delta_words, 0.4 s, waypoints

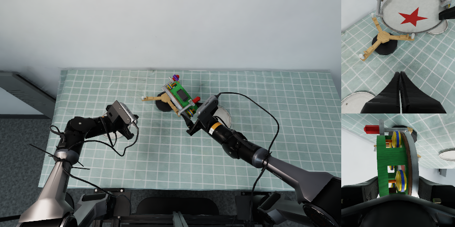R 75 672 297, -57 43 70, -70 19 -68, 61. L -135 660 260, 58 68 45, 61 0 -79, 0. Camera 851, 0 92 39, 100 0 0

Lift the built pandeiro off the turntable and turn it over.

R right 3 up 45 near 5 tipnear 3 cw 4 tipleft 12 close 40 L right 0
